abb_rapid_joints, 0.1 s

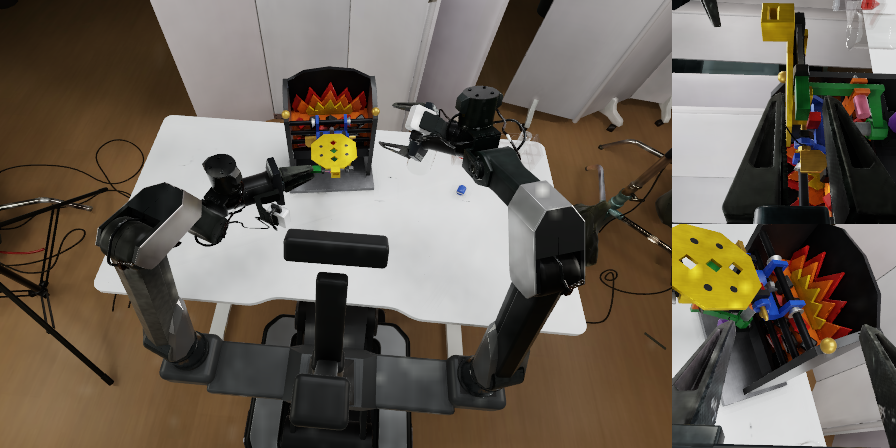R joints 18 108 -86 0 43 -48, 411 -88 325, 46 84 -28, 80 -26 54, 75. L joints -21 106 -32 -72 -43 88, 338 84 240, 46 -89 -2, -5 0 -100, 23. Camera -163 -15 902, 50 3 -87, 8 -100 1
T_ROB_R: MoveAbsJ [17.5,108.2,-86.5,0.0,42.9,-47.8], vmax, fine, tool0;
T_ROB_R: g_MoveTo 74.9;
T_ROB_L: MoveAbsJ [-20.6,106.1,-32.0,-72.0,-42.6,88.0], vmax, fine, tool0;
T_ROB_L: g_MoveTo 23.1;

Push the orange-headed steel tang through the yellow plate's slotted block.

T_ROB_R: MoveAbsJ [14.9,106.4,-78.7,-6.0,42.8,-45.8], vmax, fine, tool0;
T_ROB_R: g_MoveTo 75.8;
T_ROB_L: MoveAbsJ [-18.9,102.4,-29.5,-70.9,-42.0,81.9], vmax, fine, tool0;
T_ROB_L: g_MoveTo 30.2;
